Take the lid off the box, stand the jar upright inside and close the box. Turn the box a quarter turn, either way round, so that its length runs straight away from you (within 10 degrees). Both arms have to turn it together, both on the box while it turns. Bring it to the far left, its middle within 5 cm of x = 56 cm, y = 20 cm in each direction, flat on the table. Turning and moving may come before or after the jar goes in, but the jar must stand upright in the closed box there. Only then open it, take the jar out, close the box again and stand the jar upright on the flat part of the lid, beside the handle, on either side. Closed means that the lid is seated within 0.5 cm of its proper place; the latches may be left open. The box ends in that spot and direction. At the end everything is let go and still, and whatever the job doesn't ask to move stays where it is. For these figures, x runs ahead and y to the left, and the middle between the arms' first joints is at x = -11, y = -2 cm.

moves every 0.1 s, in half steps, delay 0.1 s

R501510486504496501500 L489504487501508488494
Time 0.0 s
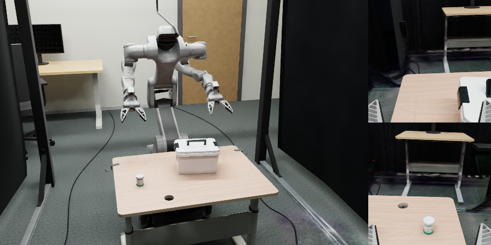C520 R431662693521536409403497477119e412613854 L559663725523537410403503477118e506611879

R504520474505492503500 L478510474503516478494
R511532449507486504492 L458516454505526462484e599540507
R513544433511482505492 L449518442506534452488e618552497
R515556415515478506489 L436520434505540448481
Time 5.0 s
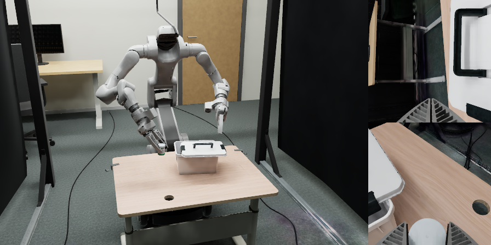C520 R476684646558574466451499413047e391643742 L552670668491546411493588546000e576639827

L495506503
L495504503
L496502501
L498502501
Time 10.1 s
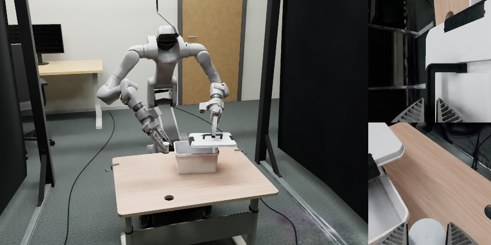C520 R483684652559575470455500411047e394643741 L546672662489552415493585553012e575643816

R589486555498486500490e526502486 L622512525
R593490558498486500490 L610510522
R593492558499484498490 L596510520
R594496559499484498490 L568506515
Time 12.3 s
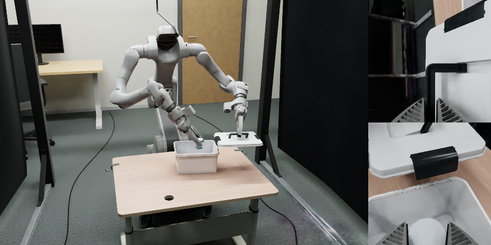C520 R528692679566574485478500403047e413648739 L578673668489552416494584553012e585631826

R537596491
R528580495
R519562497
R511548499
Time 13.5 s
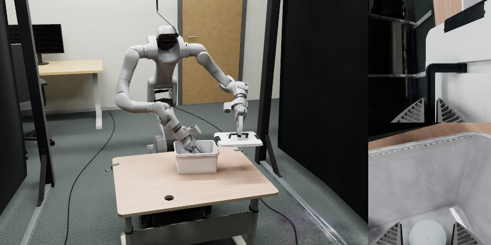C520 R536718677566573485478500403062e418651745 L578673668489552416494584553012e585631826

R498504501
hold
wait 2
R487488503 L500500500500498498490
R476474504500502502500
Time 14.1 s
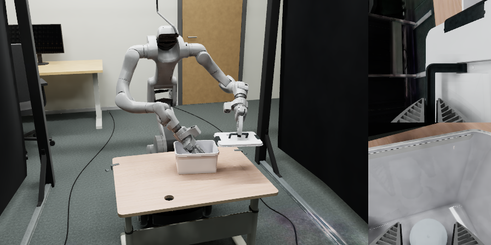C520 R535718677566573485478500403062e417651745 L578673667489552415494585553012e585631826

R452450509
R438434517
R421422519502498499500 L483502502
R413416519503498497500 L464502503
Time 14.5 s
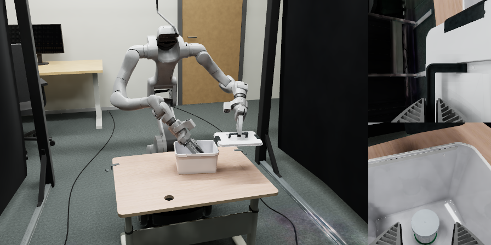C520 R526707678566573484477499403062e409650745 L577673668490553416494584553012e584632826

R407416509500496492500 L431498503
R407420509499494487500 L410498504
R400428504498492483500 L389496507
R396438505498492483500 L381494507
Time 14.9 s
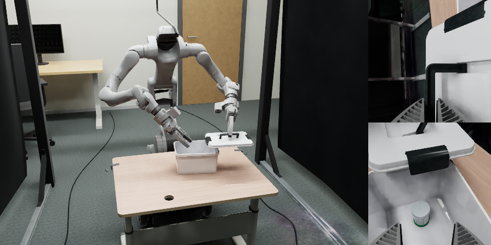C520 R508688678572567484479500402062e391646748 L563674669490553416495584554012e581636825

R391480497483486485500 L375492506
R431510505483486494500 L428486500
R423530501479484495500 L430482499
R444512494481490493500 L455490499
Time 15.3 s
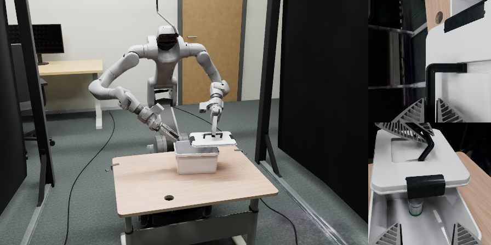C520 R491682676579559484487490401062e375639758 L542675670490554416495584554012e575642822

R440542493477488494505 L432486499
R458538496481488495505 L460490496
R447548489475486494500 L432488499
R459534490479488495500 L459490498
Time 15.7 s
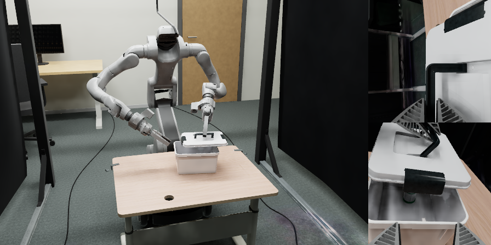C520 R480687674583552482495474403066e371638765 L530675671490554416495584554012e571646819

R483570494493490496500 L457496497498502501490
R506602491500490498500 L462506497
R522596479499494498500 L469526498
R533578477499494498500 L493536496
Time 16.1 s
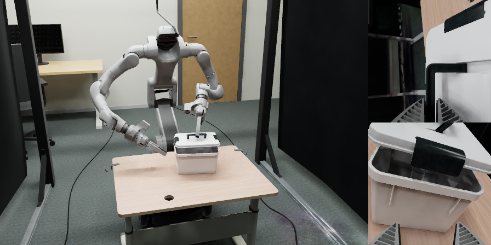C520 R477705674585550486502469405066e377643765 L521676671489553416495584554012e566649817

R529554485499496498505 L502538499
R523534483499498498505 L500532502
R513514491 L498526501
R506500491 L498526501
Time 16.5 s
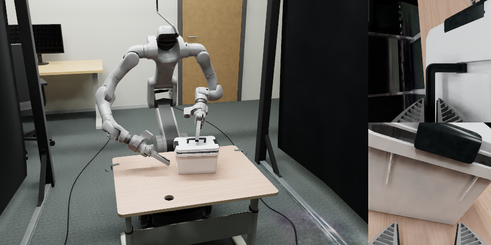C520 R482716672586550488504469405070e386648760 L521682671490552415495585553012e565650818

R503496497 L496516501500500502519
R503496497 L498508501500500502519
L498504501500500500517
hold
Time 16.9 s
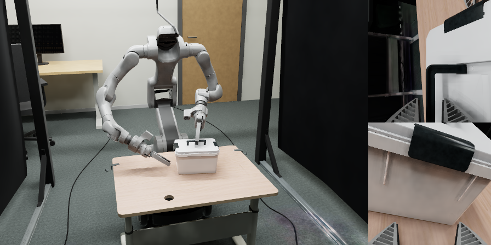C520 R482716671586549488504469405070e387648759 L521685671489552415495585553027e565650819

hold
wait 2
R500500500 L502490517
L504480532
L514470551501498504500
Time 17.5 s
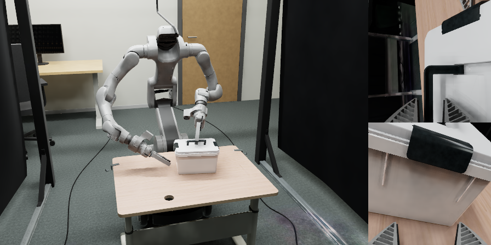C520 R482716671586549488504469405070e387648759 L521684673489552415495585553029e565649822

L522470561500498506500
L543484573502490523512
L565498578505484538512
L579510588507480545518
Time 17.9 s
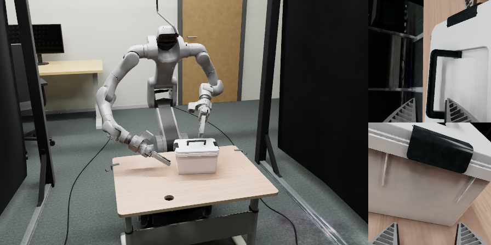C520 R482716671586549488504469405070e387648759 L529678684488551415482584552036e567643836

L582512593508480549513
L584514593508478551518
L584514591506478551513
R512500501 L588522586507476553519
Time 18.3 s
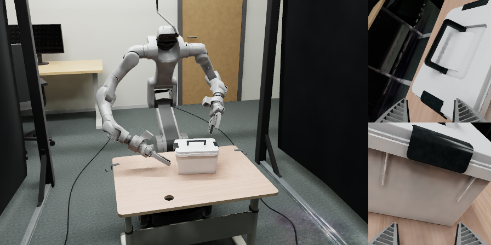C520 R482716671586549488504469405070e387648759 L548679700484549414447569549057e563631858

R524500502 L589526580507474553513
R532500502 L575554554509472554524
R535500501 L562582532511470554519
R539498502 L546604499510472552526
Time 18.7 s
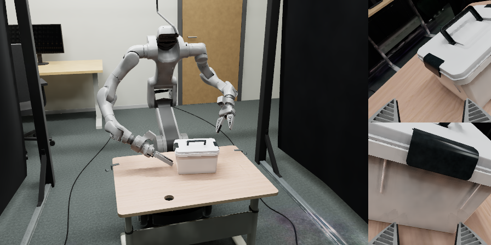C520 R487716672586549488504469405070e389649759 L563687714481547414418540540083e554628867

R541498502 L533616477509472548518
R546498505 L520606468508476541521
R550498506 L520590468508478535514
R554496505 L515562465504486524511
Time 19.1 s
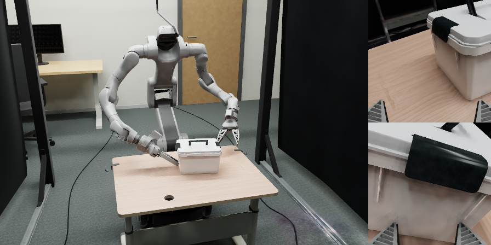C520 R495717673586549488504469405070e392650759 L568709711482547414404509526111e551637859

R554496505 L510540459500492515505
R552496505 L507522454499496506500
R548498504 L506514452
R537498493519512497520 L521504458
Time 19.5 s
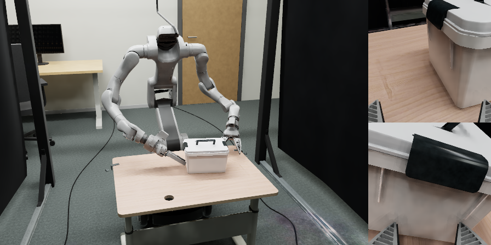C520 R505717675586549488504469405070e396652759 L569718704482547414402500521118e552643850

R525498482539524493520 L535498466502498499500
R526498471545528493540 L549496463
R531498469541524494532 L554494456502498499500
R537496476524514496518 L557494446502498499500
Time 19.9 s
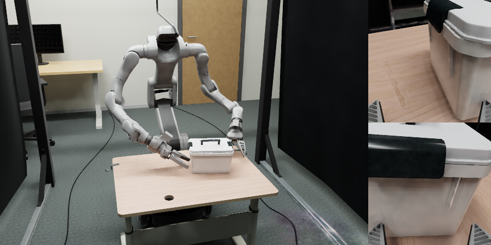C520 R510718671586550488489494401109e402654758 L576719698483549414402500520118e557646843

R543496486507506498500e542506490 L556490440502498499500
R546496491e539506493 L553490437504498499500
R544498488 L551490437
R546498491 L551492437502498499500
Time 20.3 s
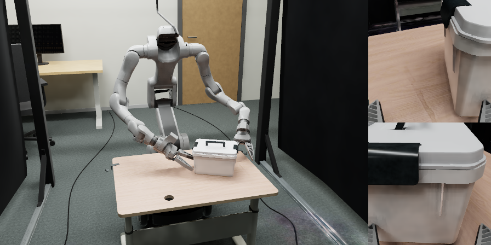C520 R518717669586549488485501401119e409655755 L586719687484551416402500518118e563647832

R546500497 L549492436504496499500
R547500502 L546490439
R546500505 L546490441503498497500
R545500503 L541492444505498497500
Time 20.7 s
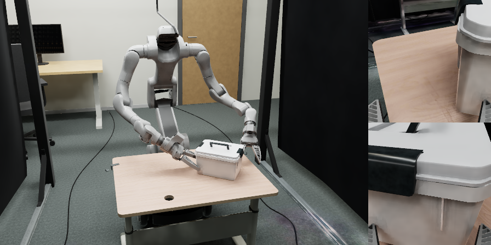C520 R527717669586549488485501401119e415655754 L594719676486554417401499516118e569647820

R543500501500504502500 L538490446504496499500
R540500498500510502500 L536490445502496499500
R539498500500512500500 L533490444503496497500
R536502503500518500500 L529490441505496497500
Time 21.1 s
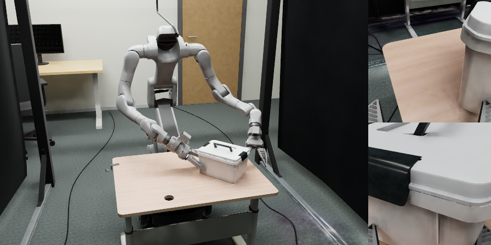C520 R535717669585550484481501402119e420655755 L601719667488557418401500515118e574645809

R534502504500522500500 L527490441
R533502508500526500500 L525488440502496499500
R532502506500530500500 L521488439504496499500
R530504505502532500500 L516488436
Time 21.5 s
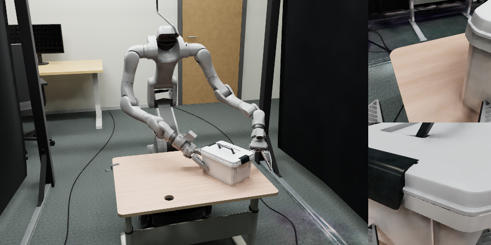C520 R542717668581549469465500406119e425657764 L605720656490560420401500512118e576642797

R532502506502532499500 L512488435502496499500
R532502504502532499500 L508486434502496499500
R532502504500532500500 L502488435504498499500
R528500503500530500500 L501488440
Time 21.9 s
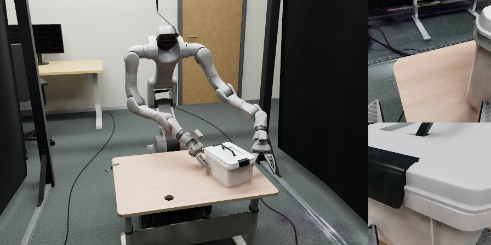C520 R547717667572549451444500417120e434658774 L606720645492563422401501511118e577638784

R524502502502526499500 L499486446502496500500
R518504502502518499500 L498488458
R514504501502514500500 L496490468
R506502501500508500500 L498492483
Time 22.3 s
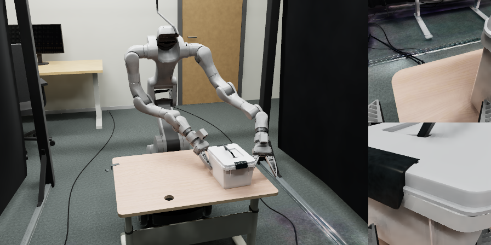C520 R551717666564549441431501427120e442656781 L606719637493564424400500509118e577633775

R503502503 L499492489
L500494494
L499496496
L499496496
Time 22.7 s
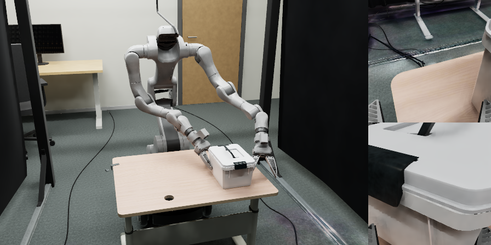C520 R552717667562549439430501429120e444655782 L606719636493564424400500509118e577633773

L499496496
L500496498
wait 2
R489492512 L507490506
R478486523 L512482511
R463478540 L519480523
R453472554 L523478531
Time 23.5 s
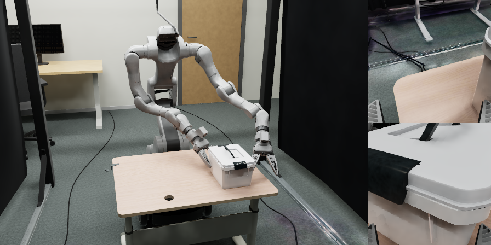C520 R549714669562549439430501429120e442656785 L607715636493563423400501509118e578633775

R459450549501498502489 L520474534
R467432539501498502489 L515472537
R480404522500500500477 L506466543504502501491
R489388512502500500483 L498462549504502499491
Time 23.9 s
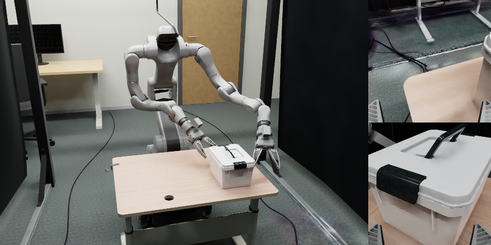C520 R542703677562549439430500429103e436656793 L610709642493564423400501509116e580635781

R500386494502500499473 L490452555504502499483
R510388476501502496483 L478450564506504501489
R518422461515518483481 L475446568506504501483
R524448453530530472491 L477444568504504499489
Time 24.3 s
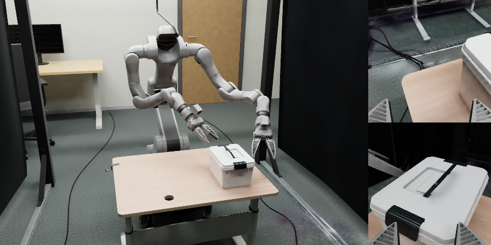C520 R542683675561550438428503431067e442655792 L607698652491565425401500512094e582636791

R534478449537536466483 L476448564504504499484
R543486445538536464489 L477452560504504499490
R546488441538536464485e560468449 L481460551504504501488
R543484435535534466491 L483468543504502501494
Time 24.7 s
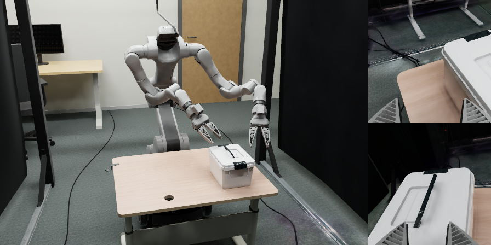C520 R547679664557552436418534455045e461645790 L603687663490567426401501515073e584636801

R528488439527528474490 L488478532504502501494
R520488452517522482500 L490484524
R511492474507510489500 L497492514
R501494486 L496498507
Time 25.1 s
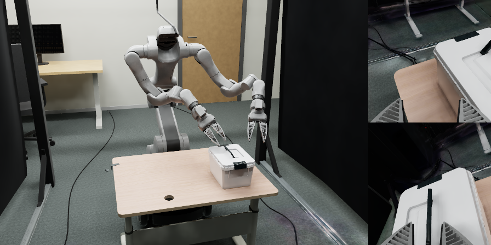C520 R552678655554554436419554477033e464644780 L601682668489568427401501516066e585635804

R499496496 L497502505
R502496499 L497502503
R502496499 L499502504
hold
hold
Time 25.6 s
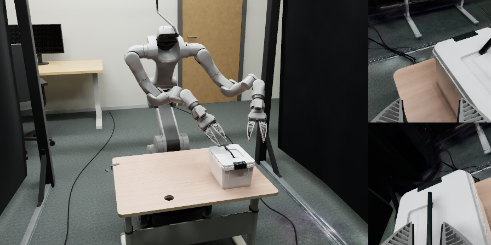C520 R553678654554554435419554478033e464644779 L600682668489568428401500516066e585635805

hold
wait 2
R507510487500502502500
R514520477499504504500
R518522469
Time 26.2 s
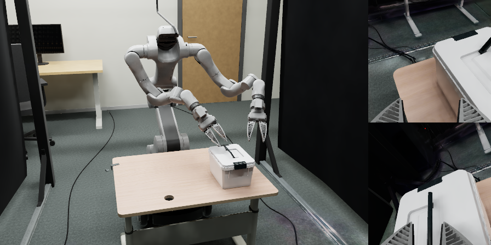C520 R554679653554554435419554478033e464644778 L600682669489568428401500516066e585635805

R520520468e487508455
R518518469e481510452
R510518469
R506510483500502502467
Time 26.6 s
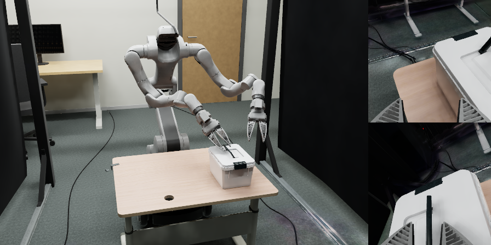C520 R557684648553554435418554479033e463644771 L600682669489568428401500516066e585635805

R507502496500500500467
R504498499500500500487e482510483
R500500498500500500493e481512485
R494500492498500501493
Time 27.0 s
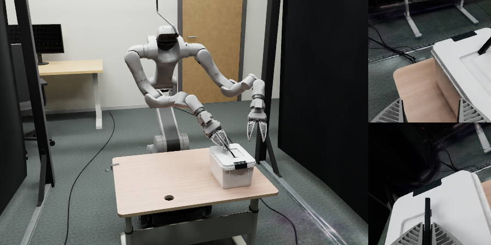C520 R559685647553555435418554479008e462644768 L600682669489568428401500516066e585635805

R497500497498500501493
hold
hold
R501486502
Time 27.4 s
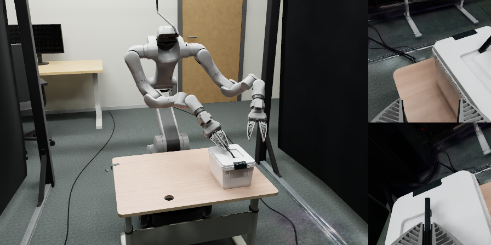C520 R558684646552554434418553479008e462645767 L600682669489568428401500516066e585635805

R501474502
R502448500
R502434500e492500473
R470442486e471512468 L484500496500496498500
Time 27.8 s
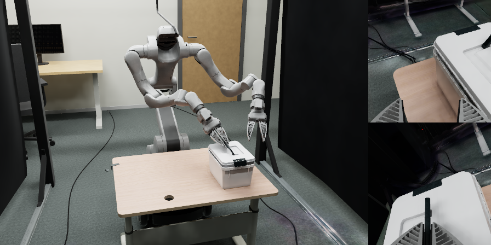C520 R558679647552555435418553479008e461645766 L600682669489568428401500516066e585635805

R434460469 L471502491500492498500
R399482460 L443502481500488500500
R388494463 L428502476502484500500
R379502463 L405498466502480500500
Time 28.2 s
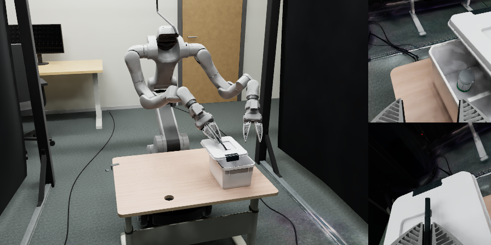C520 R544672641552554434418554479008e455648762 L593683667494569428400501509066e580639802

R383502466 L399496460500474500500
R394502469 L383512456501474504500e283582387
R406502472 L370528451503470505500e264560395
R435500481 L364548449502478507500e277542421
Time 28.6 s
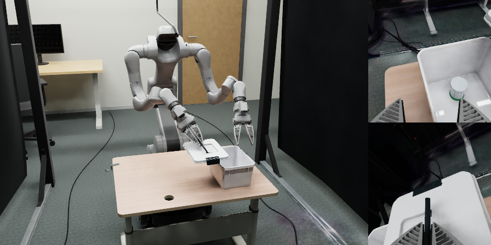C520 R521672634552554434418553479008e445652758 L583685663506570429400504495066e560650791

R453498488 L373558449500490508500e314522453
R480498497 L412550463498500508500e392506485
R494498499 L467540483
R503498503 L487520493
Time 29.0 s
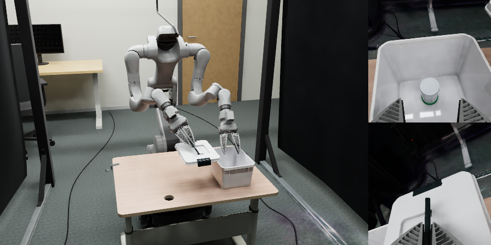C520 R513672631552555434418553479008e441653756 L566695655509571430401500488066e532655783

R503498503 L493506496
R504498501
R504498501
hold
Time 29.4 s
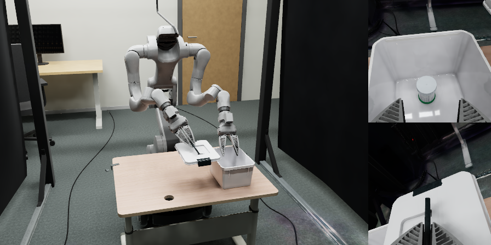C520 R513672631552554434418553479008e440653756 L564697655509571430401500488066e530655783

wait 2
L503514486500498498500
L507528473500494498500
L505542456500492500500
L505548446500492502500
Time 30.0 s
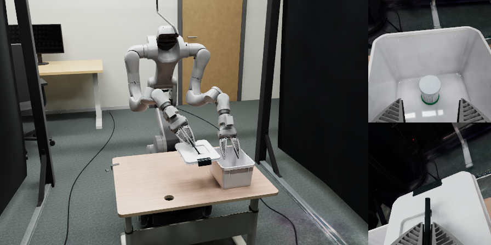C520 R513672631552554434418553479008e440653756 L566702652512571431401502485066e529655781

L502546445498492501500e509490471
L504540445498494501500e521490474
L516538461
L512528462
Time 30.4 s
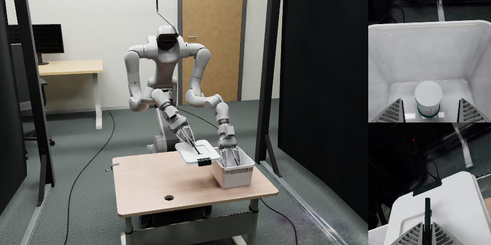C520 R513672631552554434418553479008e440653756 L567712643514571431402500480066e529653776

L507524463
L507524465e539492483
L508520467e545492485
L522522477
